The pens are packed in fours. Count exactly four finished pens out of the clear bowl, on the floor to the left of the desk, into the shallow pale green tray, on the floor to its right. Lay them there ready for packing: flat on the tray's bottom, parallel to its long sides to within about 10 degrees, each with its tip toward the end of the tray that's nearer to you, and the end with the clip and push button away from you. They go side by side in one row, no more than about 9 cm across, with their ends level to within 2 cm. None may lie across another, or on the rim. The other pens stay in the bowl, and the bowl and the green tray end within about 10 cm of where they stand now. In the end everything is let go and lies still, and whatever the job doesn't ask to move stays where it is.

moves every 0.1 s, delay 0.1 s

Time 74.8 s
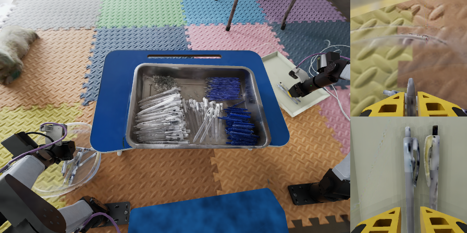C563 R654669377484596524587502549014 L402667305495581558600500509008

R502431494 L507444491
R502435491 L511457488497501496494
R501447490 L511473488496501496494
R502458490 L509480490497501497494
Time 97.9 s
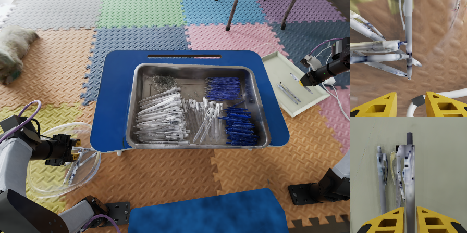C563 R662659384484596525587502549007 L418658296519594528510470595023

R501499501
R501498501
R501498501
R501499501
R501499501
R501508501 L503512503
R501516501 L507523505
R501517500 L507521506
R501521501 L505519510501501501500
R501520504 L500515513502501503500
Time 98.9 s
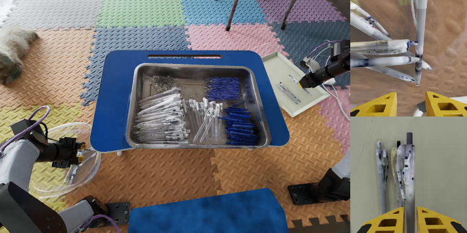C563 R662661383484596523587503549007 L421664295522594525510472596023

R501522504 L501517512502501503500
R501521503 L501514510
R501516504 L499507509502500502500
R501511504 L498502508502499502500
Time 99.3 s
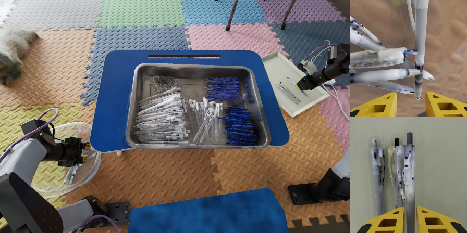C563 R662665383484596523587503549007 L422669297521594525511472595023

R501508504 L498500506
R501508503 L500499504
R500508502 L500500503
R500508502 L501500502
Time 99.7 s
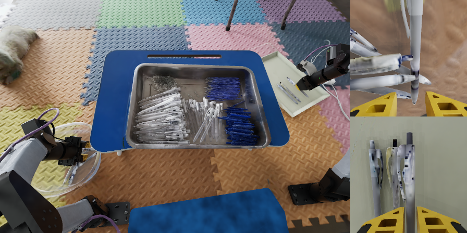C563 R662666384484596524587502549007 L421670298520594527511471595023

R500511501 L501503503
R500512501 L502506503
R500511500 L502509503
R500507501 L501507503
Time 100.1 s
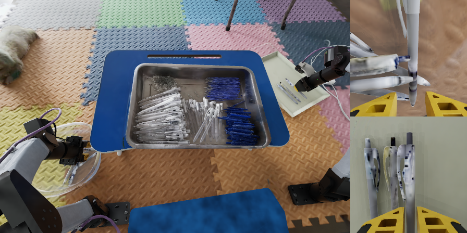C563 R662669384484596524587502549007 L422671299520594527511471595023

R500506501 L500507503
R500507502 L499506504
R500507501 L500507503
R500507500 L500506503
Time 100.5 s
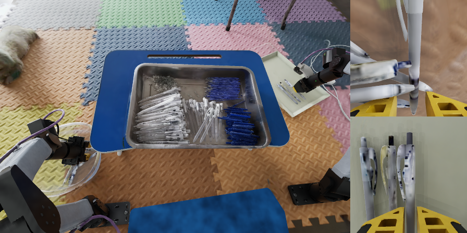C563 R662671384484596525587502549007 L422673299520594526511471595023

R500504500 L500503503
R500502500 L500501502
hold
hold
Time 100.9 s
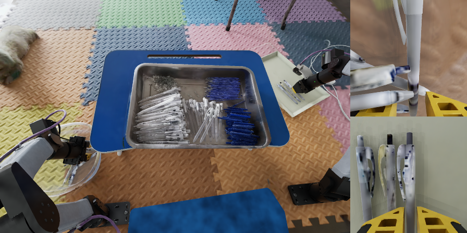C563 R662672384484596525587502549007 L422674300520594527511471595023

hold
hold
R500500500500499499514 L500501500500501500477
R500500500500499499507 L500501500500501500477
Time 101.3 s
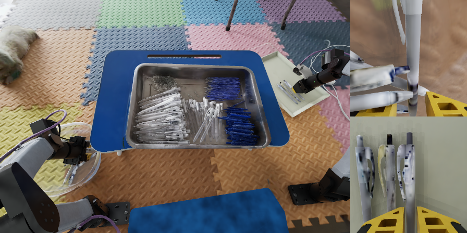C563 R662672384484596525587502549008 L422674300520594527511470595016

L500501500500501500492
R500499500 L500502499499500500494
R500498500 L500501500499500500494
R500497500 L500501500499500500494
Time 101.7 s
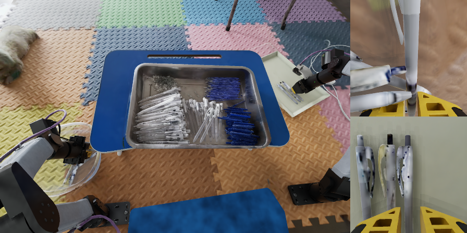C563 R662672384484596525587501550014 L422674301520594528511470595007

R500492500 L500498502
R500487500 L501495504
R500472499 L500489505
R501457499 L499484506
R501456500 L498484504
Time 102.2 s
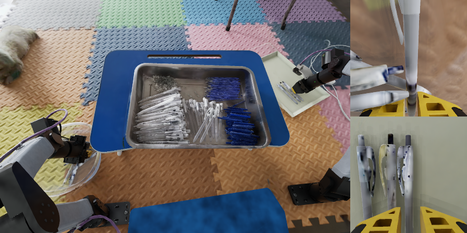C563 R662671384484596524587502550014 L423674301519594527512470595007

R502446496 L497471502
R503438490 L496458499
R504434489 L494443497
R505432489 L494434495
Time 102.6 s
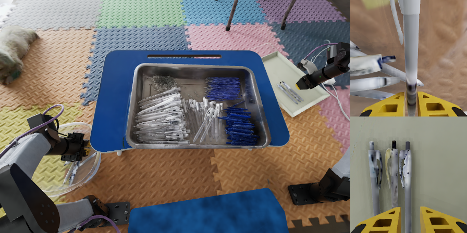C563 R663664384484596523587503550014 L422668302520595526512472595007

R503443488 L496445491
R501455489 L500461488
R500464490 L503474487
R500466493 L503478490
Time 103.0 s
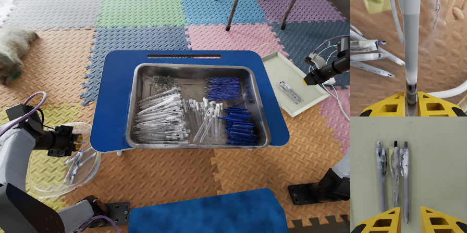C563 R664655383484596523587503550014 L420655302519594527510471595007

R500465495503501499500 L500476494
R501465497504501499500 L498477497503501501494
R501466497504501499500 L498476497503501501494
R501468497504501499500 L498476497504501502494
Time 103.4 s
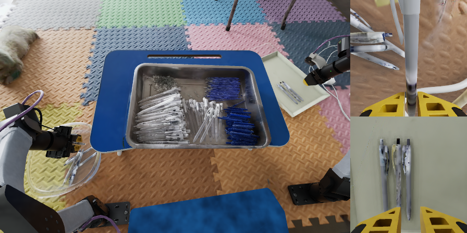C563 R664655382484596521587504550014 L420653300521595524510473596007

R501468497504501499500 L498477498504501502494
R501469497504501499500 L499480498504501502494
R501471498505501499500 L498482499504501501494
R500478499504500499500 L498483499504501502494
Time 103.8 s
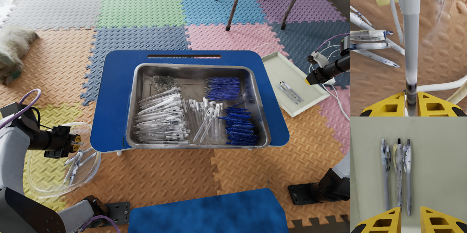C563 R664651382484596523587503550014 L420652300521595524510473596007

R500489499 L498483500504501502494
L498483500504501502494
R499507499 L499485500503501501494
R500507500 L500491499
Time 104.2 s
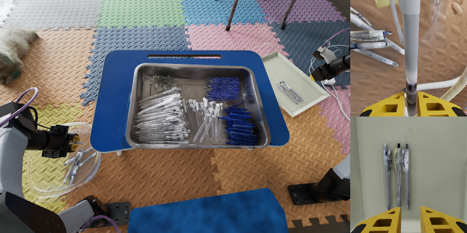C563 R664645382485595526587500550014 L419649300519595526511472595007

R500507500 L502497499
R500507500 L502500500
R500507500
R500507500
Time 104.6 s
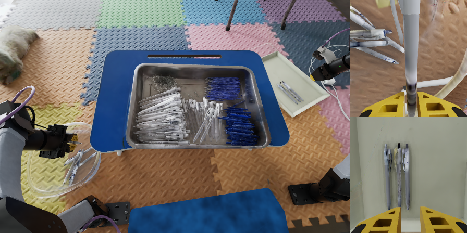C563 R664645382485595526587500550014 L419647299519595526512472595007

R500507500
R500507500
R500507500
R500507500
R500506499
R499506499
